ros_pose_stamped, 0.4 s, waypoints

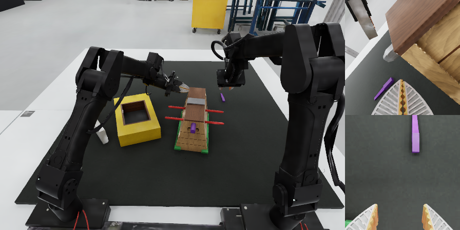R 479 -207 137, 49 -3 -87, -1 -100 3, 33. L 472 -45 127, -12 -96 -25, -68 27 -69, 0. Camera -208 -4 563, 76 3 -65, 4 -100 0
right_pose: {position: {x: 0.4792, y: -0.2068, z: 0.1369}, orientation: {x: 0.968, y: -0.001, z: 0.251, w: 0.014}}
right_gripper: {position: 0.0331}
left_pose: {position: {x: 0.4715, y: -0.0447, z: 0.1273}, orientation: {x: 0.255, y: -0.749, z: 0.550, w: 0.267}}
left_gripper: {position: 0.0000}

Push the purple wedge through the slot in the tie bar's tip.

right_pose: {position: {x: 0.5322, y: -0.2348, z: 0.0784}, orientation: {x: 0.964, y: -0.001, z: 0.264, w: -0.001}}
right_gripper: {position: 0.0340}
left_pose: {position: {x: 0.4714, y: -0.0447, z: 0.1276}, orientation: {x: 0.255, y: -0.749, z: 0.550, w: 0.267}}
